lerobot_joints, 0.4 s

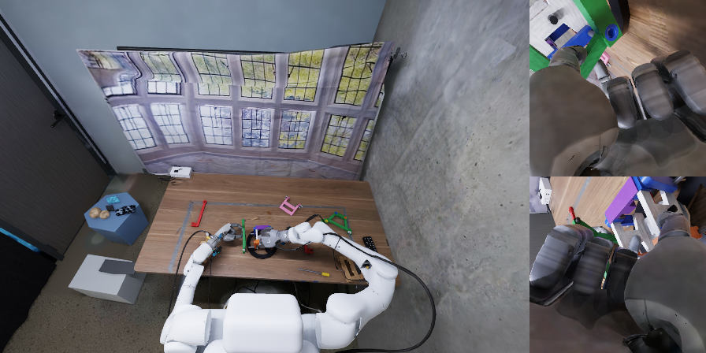R joints 1 -59 -71 -120 -86 42 -2, 472 -19 135, 71 6 -70, 10 -99 1, 31, tips -54 -148 232, -51 -188 232, -23 -147 130, -4 -151 127, 16 -156 123. L joints 62 22 3 -87 5 -13 -26, 514 121 81, -2 -89 -45, 95 12 -28, 14, tips -65 154 221, -65 176 221, -30 149 127, -9 149 125, 11 154 120. Camera -87 5 1293, 65 0 -76, 2 -100 1
{"right_j1.pos": 0.6, "right_j2.pos": -59.1, "right_j3.pos": -71.3, "right_j4.pos": -120.4, "right_j5.pos": -85.9, "right_j6.pos": 41.8, "right_j7.pos": -1.9, "right_grip.pos": 33, "right_thumb_x.pos": -53.6, "right_thumb_y.pos": -148.2, "right_thumb_z.pos": 232.3, "right_index_x.pos": -50.6, "right_index_y.pos": -187.7, "right_index_z.pos": 232.5, "right_middle_x.pos": -22.7, "right_middle_y.pos": -147.1, "right_middle_z.pos": 130.1, "right_ring_x.pos": -4.3, "right_ring_y.pos": -151.2, "right_ring_z.pos": 127.4, "right_little_x.pos": 15.7, "right_little_y.pos": -155.9, "right_little_z.pos": 123.4, "left_j1.pos": 62.2, "left_j2.pos": 22.0, "left_j3.pos": 2.7, "left_j4.pos": -86.7, "left_j5.pos": 4.9, "left_j6.pos": -12.7, "left_j7.pos": -26.5, "left_grip.pos": 14, "left_thumb_x.pos": -64.8, "left_thumb_y.pos": 154.5, "left_thumb_z.pos": 220.6, "left_index_x.pos": -64.6, "left_index_y.pos": 176.5, "left_index_z.pos": 220.9, "left_middle_x.pos": -30.1, "left_middle_y.pos": 148.9, "left_middle_z.pos": 127.2, "left_ring_x.pos": -9.2, "left_ring_y.pos": 149.2, "left_ring_z.pos": 124.9, "left_little_x.pos": 10.5, "left_little_y.pos": 154.3, "left_little_z.pos": 120.2}

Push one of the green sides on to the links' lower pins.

{"right_j1.pos": -0.1, "right_j2.pos": -58.2, "right_j3.pos": -72.0, "right_j4.pos": -117.3, "right_j5.pos": -88.6, "right_j6.pos": 40.5, "right_j7.pos": -4.6, "right_grip.pos": 33, "right_thumb_x.pos": -53.6, "right_thumb_y.pos": -148.2, "right_thumb_z.pos": 232.4, "right_index_x.pos": -50.6, "right_index_y.pos": -187.8, "right_index_z.pos": 232.5, "right_middle_x.pos": -22.7, "right_middle_y.pos": -147.1, "right_middle_z.pos": 130.1, "right_ring_x.pos": -4.2, "right_ring_y.pos": -151.2, "right_ring_z.pos": 127.5, "right_little_x.pos": 15.7, "right_little_y.pos": -155.9, "right_little_z.pos": 123.4, "left_j1.pos": 62.2, "left_j2.pos": 21.7, "left_j3.pos": 3.5, "left_j4.pos": -88.1, "left_j5.pos": 5.9, "left_j6.pos": -11.3, "left_j7.pos": -26.1, "left_grip.pos": 0, "left_thumb_x.pos": -64.8, "left_thumb_y.pos": 154.4, "left_thumb_z.pos": 220.7, "left_index_x.pos": -64.5, "left_index_y.pos": 176.2, "left_index_z.pos": 220.8, "left_middle_x.pos": -30.1, "left_middle_y.pos": 148.9, "left_middle_z.pos": 127.2, "left_ring_x.pos": -9.2, "left_ring_y.pos": 149.2, "left_ring_z.pos": 124.9, "left_little_x.pos": 10.5, "left_little_y.pos": 154.3, "left_little_z.pos": 120.2}
